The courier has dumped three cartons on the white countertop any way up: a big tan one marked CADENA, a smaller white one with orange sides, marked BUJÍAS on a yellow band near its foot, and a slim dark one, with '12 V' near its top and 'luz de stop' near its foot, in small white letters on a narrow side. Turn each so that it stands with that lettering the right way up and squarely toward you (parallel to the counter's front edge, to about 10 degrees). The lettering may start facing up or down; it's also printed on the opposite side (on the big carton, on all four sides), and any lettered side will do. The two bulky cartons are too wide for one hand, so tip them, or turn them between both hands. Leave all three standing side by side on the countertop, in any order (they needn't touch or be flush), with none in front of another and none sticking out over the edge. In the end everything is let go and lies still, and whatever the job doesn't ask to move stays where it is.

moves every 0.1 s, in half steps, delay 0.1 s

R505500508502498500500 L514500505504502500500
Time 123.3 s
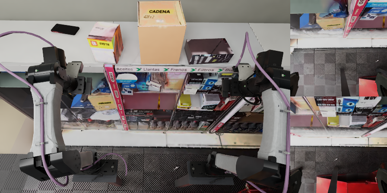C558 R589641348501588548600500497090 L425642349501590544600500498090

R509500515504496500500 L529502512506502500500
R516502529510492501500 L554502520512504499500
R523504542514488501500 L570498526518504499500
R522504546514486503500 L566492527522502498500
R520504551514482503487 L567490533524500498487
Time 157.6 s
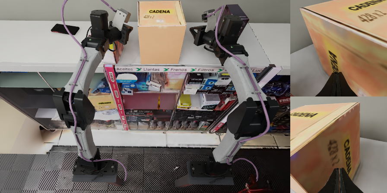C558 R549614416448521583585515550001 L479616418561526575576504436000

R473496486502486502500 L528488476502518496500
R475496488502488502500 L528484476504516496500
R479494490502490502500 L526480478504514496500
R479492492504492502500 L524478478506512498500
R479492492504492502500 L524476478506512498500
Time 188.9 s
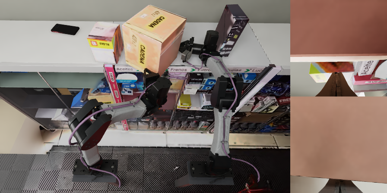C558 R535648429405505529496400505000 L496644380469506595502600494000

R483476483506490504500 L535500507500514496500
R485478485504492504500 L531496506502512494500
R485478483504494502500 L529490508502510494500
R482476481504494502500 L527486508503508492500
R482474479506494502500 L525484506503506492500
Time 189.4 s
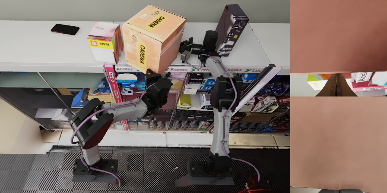C558 R533648428404504527497400504000 L499646381474507596502600493000

R482468481506494502500 L522486504504506494500
R484464481506494502500 L522486504504506494500
R484462481506494502500 L520486502504506494500
R484462481506494502500 L520486502504506494500
R484462481506494502500 L520486502504508494500
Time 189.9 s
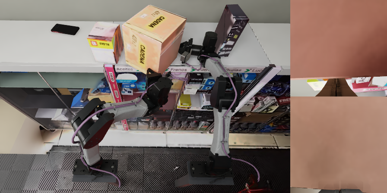C558 R533649428404503527498400503000 L500646382474507596502600493000

R484464481504494502500 L520486502504508494500
R485464483506494500500 L518486503504508494500
R487464483506494500500 L518486503504508494500
R487466483508492501500 L516488503504508494500
R487466483510492501500 L516488503502508494500
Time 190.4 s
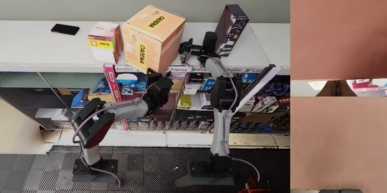C558 R533649428404504528498400506000 L500646382473507596502600493000

R487466483510492501500 L516488503504508494500
R480466478510488501500 L520490504502510494500
R471466468508482501500 L527492506502514494500
R463466459508476503500 L533496507502516494500
R454466448506470504500 L539498509500520494500
R457464445506470505500 L533498511500520494500
R459464443506468505500 L527498512500518494500
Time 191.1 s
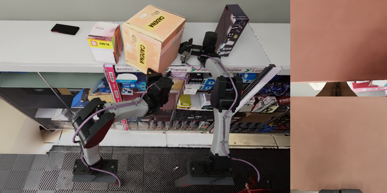C558 R533649427404504528498400506000 L500646382473507596502600493000

R465464439506474504500 L521498514500522494500
R471464434506478504500 L517498517500526494500
R474466430506484502500 L516498521500534494500
R474466430508488501500 L518498523500542494500
R470468432508490501500 L522498522500552496500
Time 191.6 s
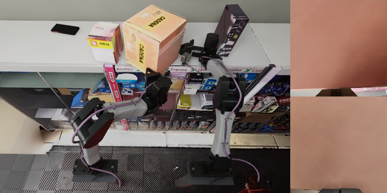C558 R535649425406505533497400509000 L498646383473507596502600493000

R470468432510492501500 L528496522500556496500
R469470434510492501500 L534496519500560496500
R469470436510494501500 L539494517502560496500
R467472438508494501500 L547494512502562496500
R465472441508494501500 L551494508502564496500
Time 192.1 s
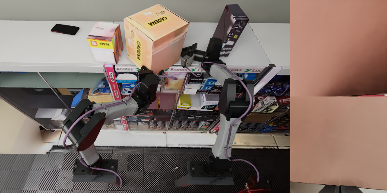C558 R538648420412508546496401510000 L493646387486508599502600492000

R465474443508494501500 L554492504502566496500
R463476445508496501500 L554492500502566496500
R462476447510496501500 L560490495504566496500
R460478449510498501500 L563488491504564498500
R460476453510498501500 L567486489504564498500
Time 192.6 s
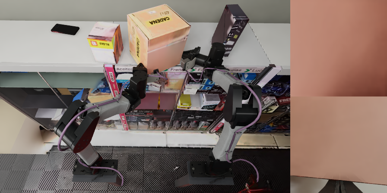C558 R541647414420510559496401511000 L489647392504510599501600490000

R458476457512500501500 L569484484506566498500
R459474459512500503500 L573482482506566496500
R459472461514502503500 L576480478506568496500
R459470461514502503500 L578478476508568495500
R459468463514502503500 L580476471508568495500
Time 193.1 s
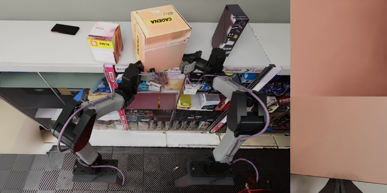C558 R542647410428511569496401512000 L488647396518510598500599490000

R461468465514502501500 L584472469508568495500
R461466467516502501500 L586470469510568495500
R463464469516504501500 L588468467510568495500
R464464471518504503500 L588466467512568495500
R464464477518498503500 L590466467512562495500
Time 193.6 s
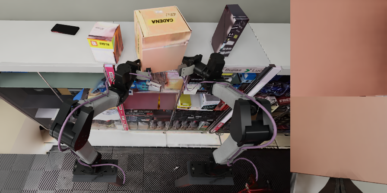C558 R543646405439512578496401512000 L487647399534510593499599489000

R466464479518498503500 L589464465512562495500
R466462479518500503500 L589462465512562495500
R466462483518496503500 L589462461512558495500
R467462485518494503500 L589462459512556495500
R465462489518492503500 L589460455512552495500
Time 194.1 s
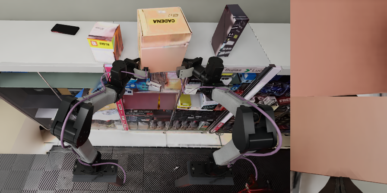C558 R543646402446512583496401512000 L488647401545510589499599489000

R465462491518492505500 L587460455512550495500
R465464491518488505500 L586460453512546495500
R465464493518486505500 L584460453512544495500
R463462493518486505500 L584460451514542495500
R463462493518486503500 L584460453514542495500
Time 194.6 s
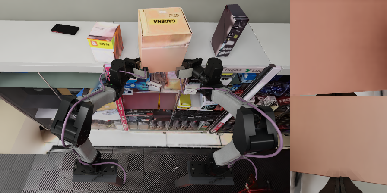C558 R543646402449513585496401512000 L488647402548511587498599489000

R463462493518484503500 L584460453514542495500
R463462493518484503500 L584460453514542495500
R463462493518484503500 L584460453514542495500
R465468493514486503500 L577468456510538495500
R467476493512486503500 L569474460508534495500
R475492492504490502500 L550492472502524498500
R483508491498492500500 L531510481496514500500
R504514500496500500500 L504516494494502502500
R523520508494510498500 L478520506492490503500
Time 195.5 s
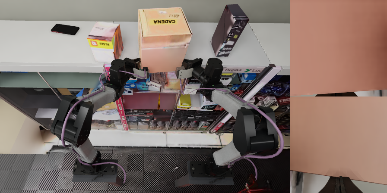C558 R544646401449513585496401513000 L488647402548511587498599489000

R525520510496510498500 L475520508492488505500
R542520523498514498500 L455518514494484504500
R561518535500518498500 L439518521496480504500
R558518543504504498500 L443516517496488502500
R552518552506492500500 L458516507498500502500
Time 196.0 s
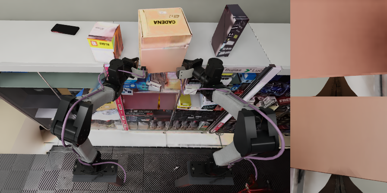C558 R544646400449514585496401514000 L484647403545512589498599488000

R534516553508484499500 L485514493500512500500
R516518549508478499500 L507510481500520500500
R500512530506484498500 L522506472500516500500
R498508524506494498500 L526506470498510502500
R506510522504502496500 L520506472496504502500
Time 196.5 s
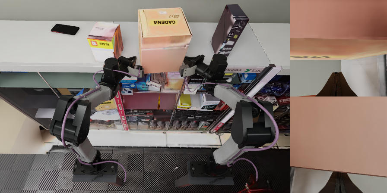C558 R544645404436509577497401510000 L482646404551509586499599490000

R508510523504508496500 L520502472
R504508522504508496500 L514498475498500502500
R500506522504508496500 L510496477
R496504520504508496500 L505494482
R493502517506506496500 L503494484
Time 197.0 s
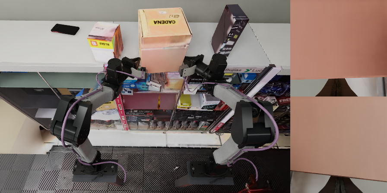C558 R543644404437509577497400509000 L487646401554509584498599490000

R487500515506504498500 L507490483500496500500
R483498513506502498500 L511488483
R483498513506502498500 L511488483
R485498511506500498500 L511488483
R485498511506498498500 L511488483
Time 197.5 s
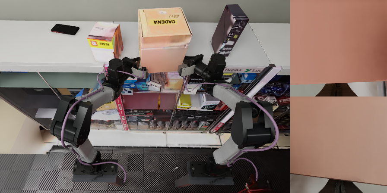C558 R543644404439509579496400509000 L487646402552509585498599490000

R485498511506498498500 L511488483
R485498511506498498500 L511488483
R485498511506498498500 L511490485
R485498511506498498500 L511490487504506498500
R485498511506498498500 L511494489504506498500
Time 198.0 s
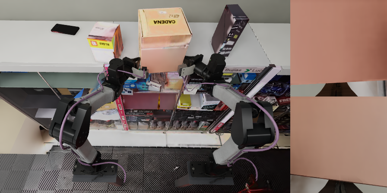C558 R543644404439510579496400509000 L487645401550510586498599489000

R485498511506496498500 L509496491504506498500
R485498511508496497500 L509496493
R485498511508496497500 L509498493
R485498511508496497500 L510498495
R485498511508496497500 L508498495
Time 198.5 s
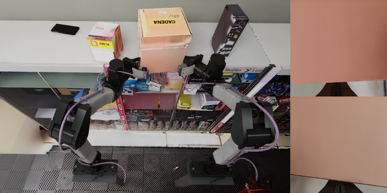C558 R543644404440510579496401509000 L488644400550509586498600490000

R485498511508496497500 L508498497
R485498511508496497500 L506498498
R485498511508496497500 L506500498
R484494505506496500500 L513494493502506500500
R482492501506494500500 L521490490502510500500
R486488495506494500500 L533486485504516498500
R489484489506494502500 L545480482506522498500
R489484489506494502500 L547480482506522498500
R497484490508498501500 L553478486506524498500
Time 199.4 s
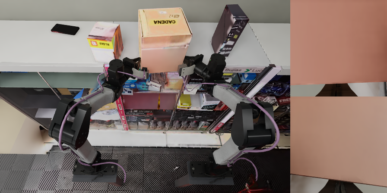C558 R543644404441510580496401510000 L488644400552508585499600491000

R503484492508500501500 L559478487506526498500
R505486494508500501500 L559478489508526497500
R508486497508502501500 L564478493508528497500
R508490499508502501500 L562478497508528497500
R510492499508502501500 L562480499506526498500
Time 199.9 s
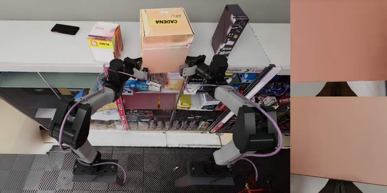C558 R546642402444510582497400509000 L491644399556508583499600492000

R506492500508500501500 L558480497506524498500
R502490502508500501500 L554480498506522498500
R500490502508500501500 L552480498508520497500
R498490502508498501500 L548480498508518497500
R496490502508496501500 L546478498508516497500
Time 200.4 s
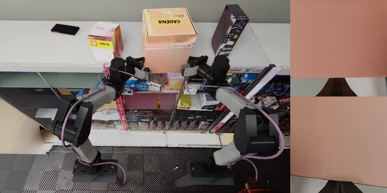C558 R549642402448510585497400509000 L494643399560507580499600492000

R492490503508494501500 L542480499506516498500
R490490503508494501500 L542478499506516498500
R490490503508494501500 L540478499506514498500
R488490501508492501500 L538478499506514498500
R488490501508492501500 L538478499508514497500
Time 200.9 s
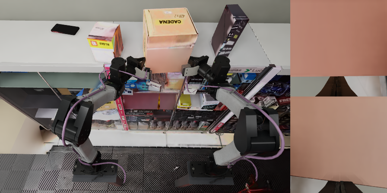C558 R549642402449510585497401510000 L494644399561508579499600491000

R488490501508492501500 L538478499508514497500
R480492498506486502500 L540480495506512500500
R471492494506482502500 L539482491506510500500
R457492485504470502500 L541486483504506500500
R442494477502460502500 L542488477502502500500
R436488475502456504500 L542484475502500498500
R430484474504454504500 L540480473
R430474480501456510500 L538468477501506490500
R430464484499458518500 L539458481501508486500
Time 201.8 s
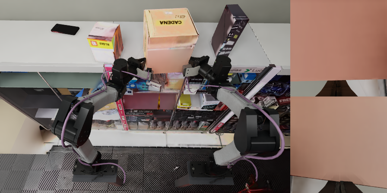C558 R550643402447511584497401511000 L495644399557508582499600491000

R429454490492460529500 L537448487496510476500
R429444496487462539500 L538440493492510471500
R430436504484464545500 L538432499487510467500
R430430508484466549500 L536426503487508465500
R428428508482466552500 L535424505485508463500
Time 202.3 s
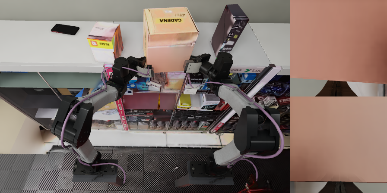C558 R550640404445513583517405526000 L495641400555509583512597481000

R428432506480466552500 L533428505485508461500
R428434506480466552500 L535430507485510461500
R428436506480468552500 L535432507485510461500
R428438506478468552500 L535436511485510463500
R428442508478468552500 L535440513485510463500
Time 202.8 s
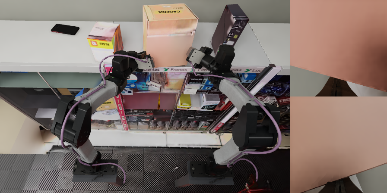C558 R550634407445511583542418539000 L495636403554509584531590470000

R429444510478466552500 L534444517485510463500
R429450512478466552500 L534448519485510463500
R429454512476466550500 L534454521485510463500
R429458512476466550500 L534458521483510463500
R431462512474468550500 L534462521481510465500
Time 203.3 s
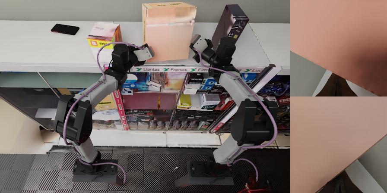C558 R549627413444509582566446551000 L494630408553508585551576461000

R431466512474468548500 L534466521481510465500
R431468512474468548500 L534468521481510465500
R431470514472468548500 L532470524481510465500
R431472514472470548500 L532474524479510466500
R433474515472470548500 L532476525479510466500
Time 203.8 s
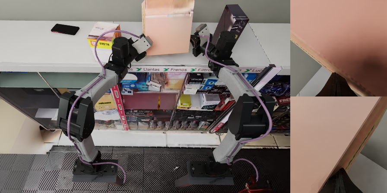C558 R548624418442506581578474557000 L494626412552508585565561455000

R433478517472470548500 L532478525479510466500
R433482519472470548500 L532482527479510466500
R435486519470470547500 L532484529479510468500
R436488521470470547500 L532486529479510468500
R437492521470470547500 L532488529479510468500
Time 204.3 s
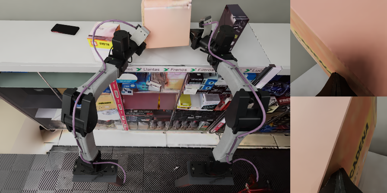C558 R547620424441503580580509559000 L493623418551508586577540451000

R437494521470470547500 L532492529479510468500
R437498521468470547500 L532494529479510468500
R437498521468470547500 L532494529479510468500
R437500521468470549500 L532496529479510468500
R436502523468470549500 L531498532477510468500
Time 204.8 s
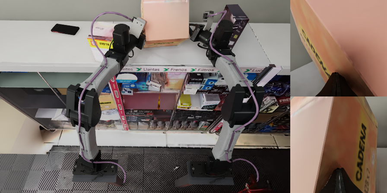C558 R547617431440500580572543554000 L493621424549508587585517450000

R436504525468468547500 L531498532479510466500
R436506527470468547500 L529498534479510466500
R436508527470468547500 L529500534479508466500
R436510525470468547500 L529500534479508466500
R436510527470468547500 L527500534481508465500
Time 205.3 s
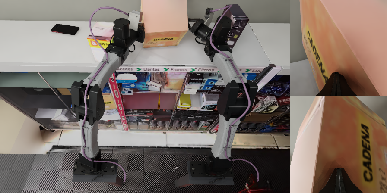C558 R546615439439496579551575543000 L493619433548507587588490453000

R436512527470468547500 L527500534481508465500
R436512527473470544500 L527498532481508467500
R436512523475470544500 L526496528481508469500
R439508515485472537500 L528494518486508475500
R438498507496472530500 L533488507492508479500
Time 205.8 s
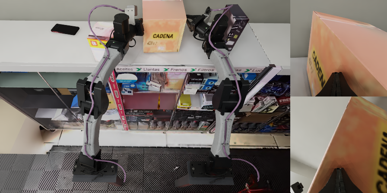C558 R546616445437492577526592530000 L491619440546506588585470457000

R444490501510476521500 L530480502499506486500
R446486496521480516500 L526476500505504490500
R447492492529482512500 L524480500507502493500
R449498490533484509500 L522484500510502497500
R449510492533484509500 L522496504510502497500
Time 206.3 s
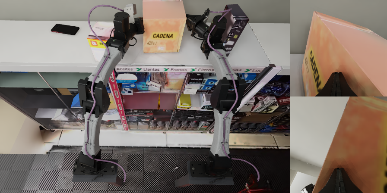C558 R545616447436486576511596527000 L492618440547507588583461459000

R451516494531486508500 L523504506508502499500
R451518494527486506500 L525506506508502499500
R452524496522488504500 L525512508506502500500
R452528498518490503500 L525516510
R452534500518490503500 L525522512504502502500
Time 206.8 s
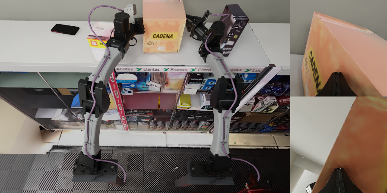C558 R545616447436476573505593535000 L492619441547506588582461459000

R452536502516490501500 L525524514
R452540504514490501500 L525530514500502502500
R452544504510492501500 L527534516
R452544504508492501500 L525534516
R452544504506492500500 L525534516
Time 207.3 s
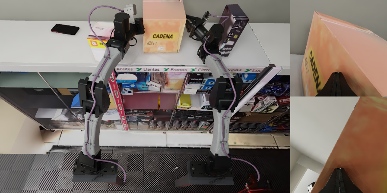C558 R545615447437471572503592540000 L492619441547506588582461459000

R452544504506490498500 L525534516
R452544504506490498500 L525532516
R452544504506490498500 L527534516
R452544504506490498500 L525534516
R452544504506490498500 L527534516
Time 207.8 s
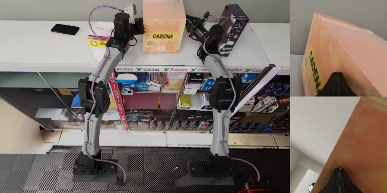C558 R545615447437470572502592540000 L492619441547506588582461458000

R452544504506490498500 L525532516
R462540505502492498500 L521534512496502502500
R472536504498494498500 L517534509494502502500
R501530510496502500500 L493530511494496502500
R527524516492508503500 L469526515492490503500
R546516520494514502500 L451518520494482502500
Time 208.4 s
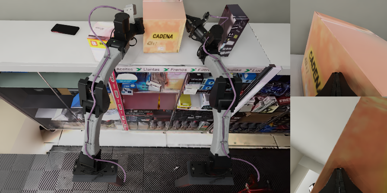C558 R545616447437470572501592540000 L492619441547506588582461459000

R562510525496520504500 L434510525496476502500
R559506511500520500500 L435504515498476504500
R556500499504522496500 L434498503502478506500
R550500470507522487500 L432496479503478508500
R548498448514524477500 L430494457505478510500
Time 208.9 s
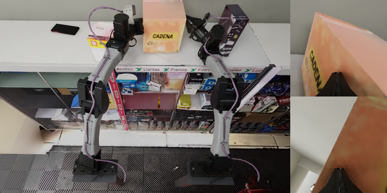C558 R546616445437472573502593537000 L491619440547505588582460458000

R548500450516524475500 L433488459507478509500
R546496446520524472500 L429482460509476511500
R546504444520524468500 L429486462509474513500
R545516438517526466500 L426504456505472516500
R545514466516524473500 L430508478503472514500
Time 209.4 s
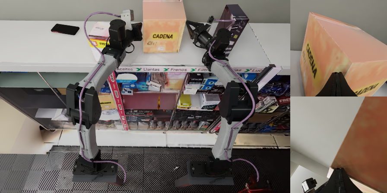C558 R545614428436478574516590540000 L490617425550503587581463455000

R544514468518526470500 L430506478505470516500
R541524467515526467500 L430508474505468516500
R540538469511526467500 L430518474501466516500
R522534480517526463500 L424506478501462516500
R506536496521526458500 L417496487501456518500
